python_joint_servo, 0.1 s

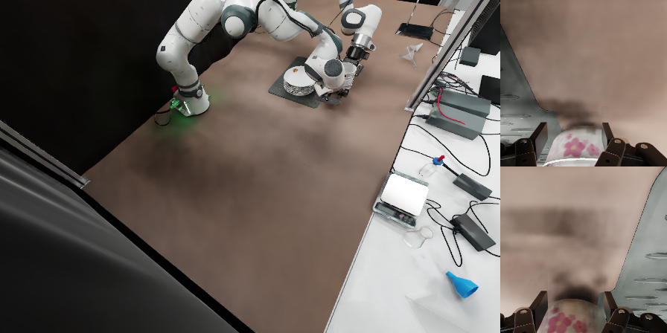R joints 25 51 4 -86 52 141 73, 626 -92 23, -2 60 -80, -100 -3 0, 65. L joints -30 55 -5 -79 -50 143 -83, 621 28 30, -1 -61 -79, 100 -1 -1, 64. Camera 850 -1139 860, -36 42 -83, 83 55 -8
right.servo_j([0.435, 0.889, 0.073, -1.504, 0.910, 2.466, 1.266])
right.gripper.move(0.065)
left.servo_j([-0.518, 0.959, -0.094, -1.378, -0.874, 2.492, -1.440])
left.gripper.move(0.064)

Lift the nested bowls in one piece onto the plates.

right.servo_j([0.458, 0.920, 0.068, -1.458, 0.908, 2.476, 1.311])
left.servo_j([-0.556, 1.022, -0.072, -1.292, -0.854, 2.507, -1.506])
left.gripper.move(0.065)
